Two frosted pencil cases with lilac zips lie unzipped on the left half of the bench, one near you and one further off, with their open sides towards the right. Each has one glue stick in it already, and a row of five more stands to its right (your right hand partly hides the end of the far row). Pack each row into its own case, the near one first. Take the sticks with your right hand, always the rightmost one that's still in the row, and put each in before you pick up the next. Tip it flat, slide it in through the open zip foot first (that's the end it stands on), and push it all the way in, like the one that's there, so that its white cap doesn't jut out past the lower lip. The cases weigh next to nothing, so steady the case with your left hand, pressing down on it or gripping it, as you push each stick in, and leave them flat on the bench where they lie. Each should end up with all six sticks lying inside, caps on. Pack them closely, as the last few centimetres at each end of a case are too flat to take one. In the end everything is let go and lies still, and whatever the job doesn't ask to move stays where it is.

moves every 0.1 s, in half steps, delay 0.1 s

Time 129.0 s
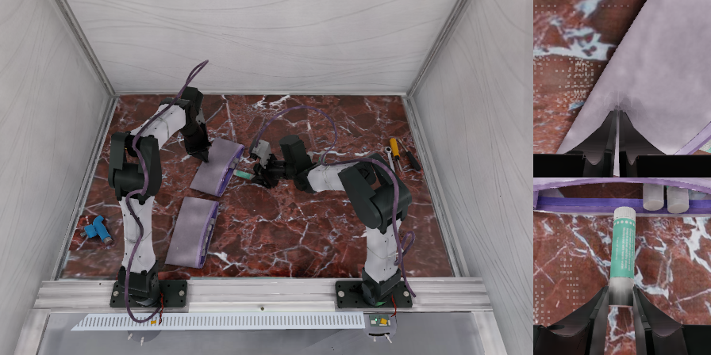C560 R490729385416547526532504595018 L454729402515597520597481516000

R475490529501508501490 L499512499
R461498534501506501490 L499512499
R449498540503506503490 L499512499
R446498542503506503490 L499512499
R448494547501508504490 L499512499
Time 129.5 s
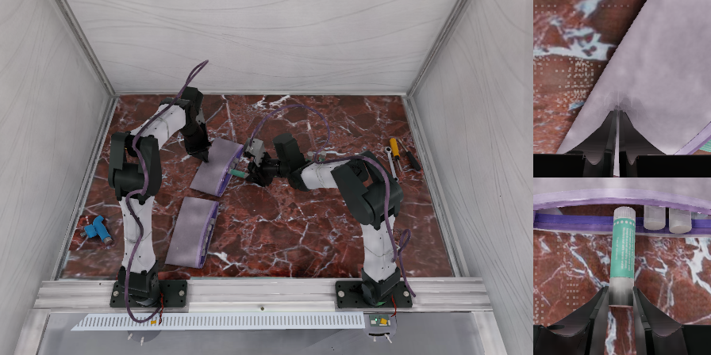C560 R485730388415546525530505595018 L454729402515597520597481516000

R449486551503508506490 L499512499
R455482545503510506490 L499512499
R462486536503508506490 L499512499
R474488528503510503490 L499512499
R478488526503510503490 L499512499
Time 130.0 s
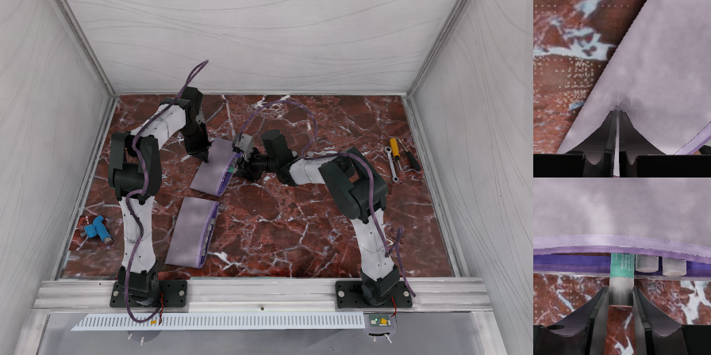C560 R476731393414544525530505595018 L454729402515597520597481516000

R489470521505514506517 L499512499
R495450515507516507517 L499512499
R511452512510510507515 L499512499
R527456505511504506500 L499512499
R542460501510504505500 L499512499
